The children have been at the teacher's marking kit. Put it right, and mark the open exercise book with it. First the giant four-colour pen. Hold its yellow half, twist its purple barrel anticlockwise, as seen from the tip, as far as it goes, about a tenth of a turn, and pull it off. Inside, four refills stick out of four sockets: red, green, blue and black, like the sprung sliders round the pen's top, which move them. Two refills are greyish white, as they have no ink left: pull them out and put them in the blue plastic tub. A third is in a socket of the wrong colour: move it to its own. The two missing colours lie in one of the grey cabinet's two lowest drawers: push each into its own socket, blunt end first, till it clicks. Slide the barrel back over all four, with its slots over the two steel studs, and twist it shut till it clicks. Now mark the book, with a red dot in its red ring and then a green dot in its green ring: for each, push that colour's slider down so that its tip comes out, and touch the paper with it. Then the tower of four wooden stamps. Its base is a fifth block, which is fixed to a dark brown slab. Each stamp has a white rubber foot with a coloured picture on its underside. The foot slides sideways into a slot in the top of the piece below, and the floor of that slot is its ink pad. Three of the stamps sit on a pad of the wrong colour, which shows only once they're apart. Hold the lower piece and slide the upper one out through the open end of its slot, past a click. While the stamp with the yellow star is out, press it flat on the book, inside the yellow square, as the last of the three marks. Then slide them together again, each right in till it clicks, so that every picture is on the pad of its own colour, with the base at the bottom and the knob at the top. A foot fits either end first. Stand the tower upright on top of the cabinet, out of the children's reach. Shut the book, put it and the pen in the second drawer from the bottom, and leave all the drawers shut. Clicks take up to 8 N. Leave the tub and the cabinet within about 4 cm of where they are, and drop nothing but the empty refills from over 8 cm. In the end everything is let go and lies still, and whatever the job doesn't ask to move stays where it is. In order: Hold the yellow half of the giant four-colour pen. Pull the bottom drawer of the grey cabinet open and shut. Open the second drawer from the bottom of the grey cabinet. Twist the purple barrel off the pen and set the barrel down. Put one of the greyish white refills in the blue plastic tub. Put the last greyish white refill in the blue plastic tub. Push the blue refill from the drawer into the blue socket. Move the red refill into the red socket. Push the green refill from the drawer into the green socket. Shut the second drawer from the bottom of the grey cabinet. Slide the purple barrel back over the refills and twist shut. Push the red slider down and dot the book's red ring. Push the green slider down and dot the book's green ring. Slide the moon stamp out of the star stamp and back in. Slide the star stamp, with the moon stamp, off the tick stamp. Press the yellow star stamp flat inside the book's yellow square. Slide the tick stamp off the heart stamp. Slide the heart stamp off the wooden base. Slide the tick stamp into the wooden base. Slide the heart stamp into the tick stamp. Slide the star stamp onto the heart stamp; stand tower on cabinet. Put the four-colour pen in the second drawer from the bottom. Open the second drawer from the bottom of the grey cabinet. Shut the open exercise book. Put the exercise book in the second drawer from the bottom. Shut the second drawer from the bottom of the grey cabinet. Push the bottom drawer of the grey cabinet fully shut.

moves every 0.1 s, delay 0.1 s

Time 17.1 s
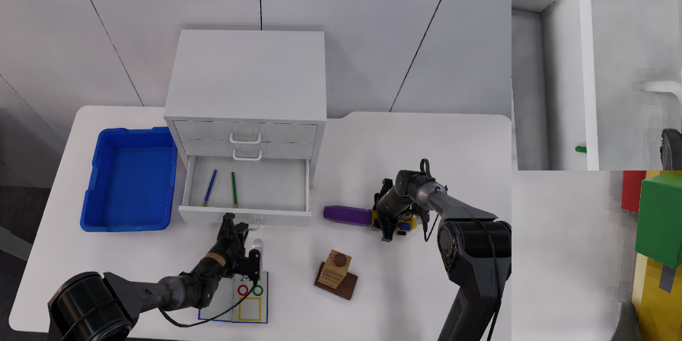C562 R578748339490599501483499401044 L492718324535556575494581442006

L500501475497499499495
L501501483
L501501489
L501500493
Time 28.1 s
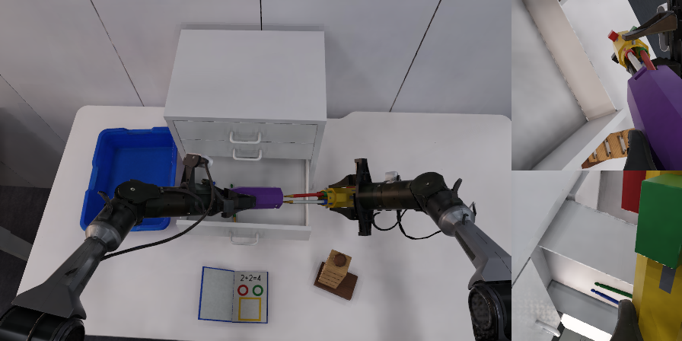C562 R543705337434570528501538408044 L494679329586548519551428453044

hold
hold
L494498497499499501490
L487497493498498502490
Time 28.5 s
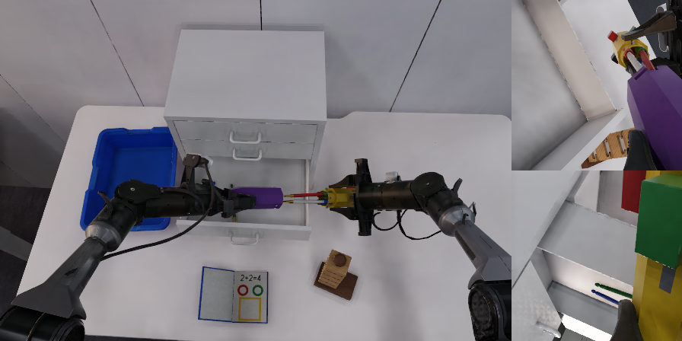C562 R543706337434570528501538407044 L494679329586548519551428453044

L473512474490489510490
L462529457483480517490
L452544451480472520490
L446550455482468521490
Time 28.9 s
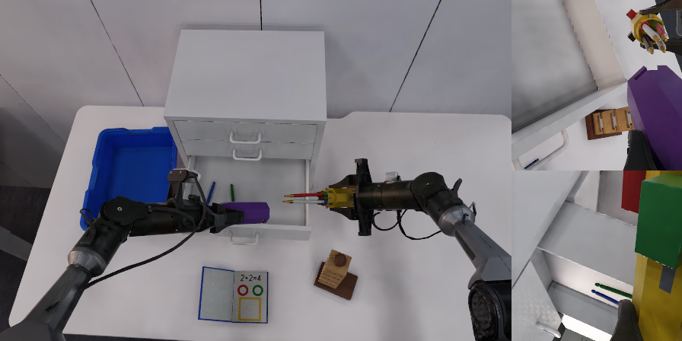C562 R543706337434570528501538407044 L485681319577559523563430467044

L443553464485467521490
L441555471487467521490
L441560484484472524490
L442563494480477527490
